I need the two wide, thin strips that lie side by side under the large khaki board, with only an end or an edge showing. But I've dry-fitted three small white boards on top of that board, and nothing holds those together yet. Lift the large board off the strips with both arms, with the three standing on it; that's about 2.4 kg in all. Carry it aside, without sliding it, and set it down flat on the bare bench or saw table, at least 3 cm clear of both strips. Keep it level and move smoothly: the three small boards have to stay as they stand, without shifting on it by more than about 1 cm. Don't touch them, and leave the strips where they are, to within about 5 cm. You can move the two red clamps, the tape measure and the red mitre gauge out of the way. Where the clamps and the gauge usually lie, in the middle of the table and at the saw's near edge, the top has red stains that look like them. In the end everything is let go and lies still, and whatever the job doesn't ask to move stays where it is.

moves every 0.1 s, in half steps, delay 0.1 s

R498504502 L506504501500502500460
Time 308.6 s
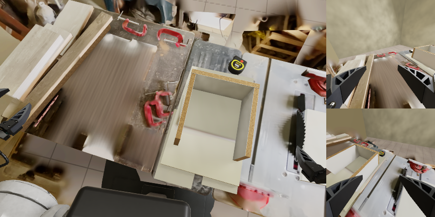C571 R598638275480558579597498526090e573606156 L398634310551527582584504446090e412652203

R498506502500496500500 L515506503500504500460
R497510505500494500500 L523510504500506502460e489480474
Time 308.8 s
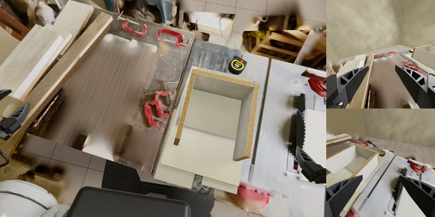C571 R598638276479558579596498527090e574606156 L399635310552527581584504445058e412652203

R497512505500494500500 L527512503500508502460e483472467
R497514505500492500500 L529520501496510503460
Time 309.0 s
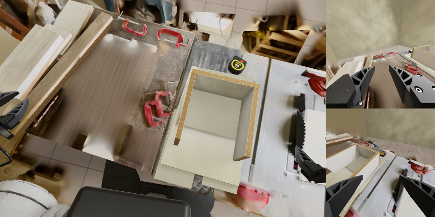C571 R597639276478558578596498528090e574606157 L401635310553526581583506444038e411651201

R497514505498492500500 L527516503498508502471
R497516505498494502500 L527514505498508502489e484478479
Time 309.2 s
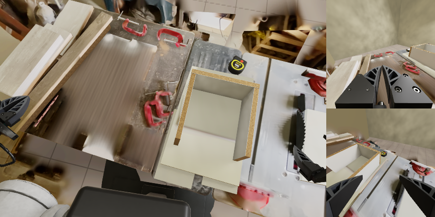C571 R597640277476558578595498531090e576606157 L404637310555527579581506441006e410649199

R495514505500492502500 L527514505498508500500e479472476
R496514503500492500500 L531518502496510503500
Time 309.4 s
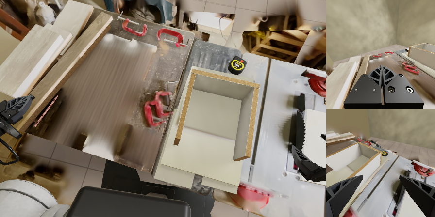C571 R596641277473558577594499534090e577605158 L407638311558527577579506439000e408647197

R498510502 L523512502498506502500
R498512502498496500500 L521510502500506502500
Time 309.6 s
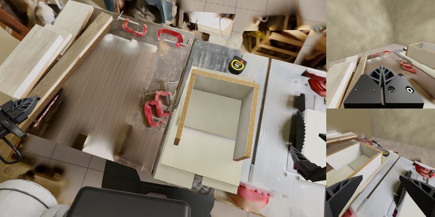C571 R596642278472558577594498535090e578605159 L409639311559528576578506437000e407646196

R497512505498494500500 L523512504500506502500e486482489
R497514505500492500500 L527514505500508500500e481480487
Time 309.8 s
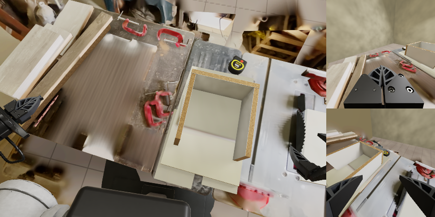C571 R596643278470558576593499537090e579605160 L412640312560528575576507436000e406645196

R497514505500492500500 L531516502498510500500
R497516505498494502500 L529514503498508502500
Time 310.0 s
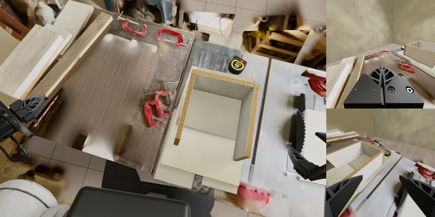C571 R596644279469558575592498539090e580605160 L414641312562528573574507434000e405644195

R495514505498494502500 L527514505498508502500
R497514505500492500500 L527514505500508502500
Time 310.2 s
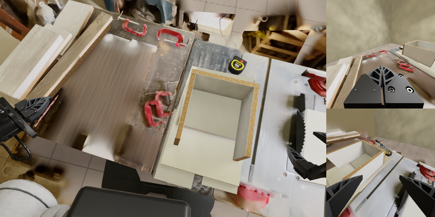C571 R595646279467558574591499541090e581605161 L417643312564529571573507432000e405644195

R497514505500492500500 L527512505500508502500
R498510502 L519508504e485488499
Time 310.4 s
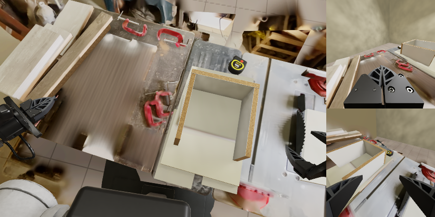C571 R595647280464558573590499544090e583605162 L420645313566529569570507429000e404643196

R496510503500496500500 L519508504500506502500e484488499
R497512505500494500500 L525514501498508502500
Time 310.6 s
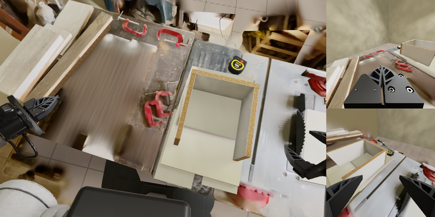C571 R595648280464558573589499545090e583605163 L421645313567529568570508429000e403643196

R497514505500492500500 L529514505500510502500
R497512505500492500500 L527512505500508502500
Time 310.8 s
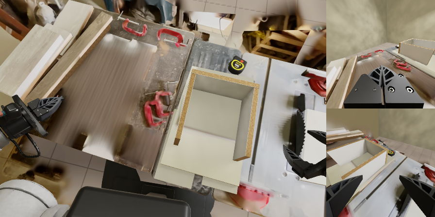C571 R594649281461558572588499548090e585605164 L425647314569530565567508426000e402642196

R497512505498492500500 L527512505500508502500
R497512507500492500500 L527512505500508502500
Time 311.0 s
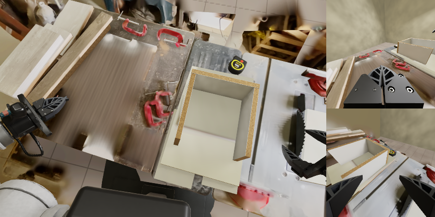C571 R594650281459558571586499550090e586605165 L427648314571530564565508424000e401643197

R497514507500494500500 L528512507500508502500
R497514505500494502500 L528512507500508502500
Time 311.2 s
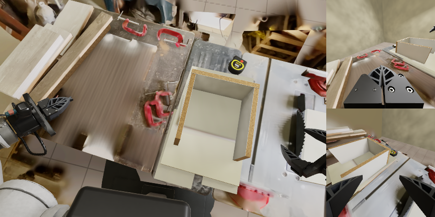C571 R594651282458558570585499552090e587605166 L429649314572531562563508423000e401643198

R496510503 L519508504500506500500
R498510502498494500500 L519508504500506500500
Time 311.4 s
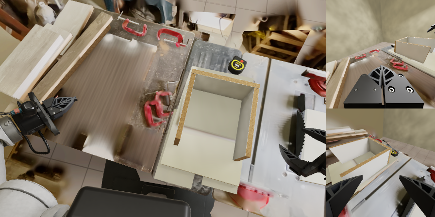C571 R593653282456557569584499554090e588605167 L432650315574531560561508421000e400643199

R497512505498492500500 L523510506500508502500
R497514507500492500500 L528512507500508502500
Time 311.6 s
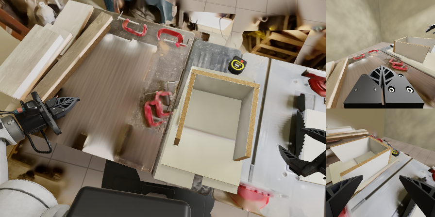C571 R593653282455558568583500556090e589605168 L434651315575531558559508420000e399643200

R497514505500494500500 L528512507500508502500
R497512505500494500500 L527512505500508502500
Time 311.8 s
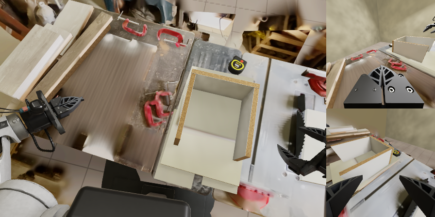C571 R593655283453557567581499558090e591604169 L437653316577532556556509418000e398644201

R497512505500492500500 L527512505500508502500
R497514505500492500500 L527512505500508502500
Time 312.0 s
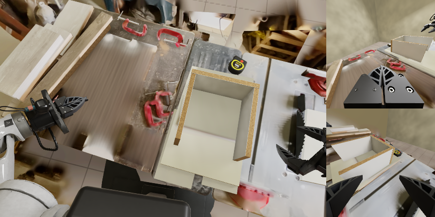C571 R592656283452557566580499560090e591604170 L439654316578532554554509417000e398644202

R497514505500494500500 L526512507500508502500
R496510503 L520508506
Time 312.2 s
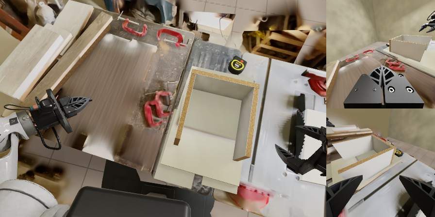C571 R592657284450557565579499562090e593604172 L443655316579533551551509415000e397644204

R496510503498494500500 L519508504500506502500
R497512505500492500500 L523510504500508502500
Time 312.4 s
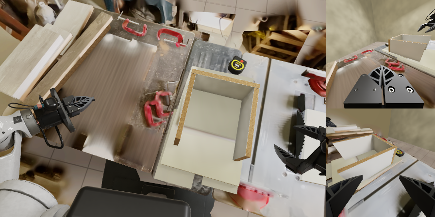C571 R591658284448557564578500563090e594604173 L444656317580533550550509414000e396644206

R497514507500492500500 L527512505500508502500
R497514505498494500500 L528512507500508502500
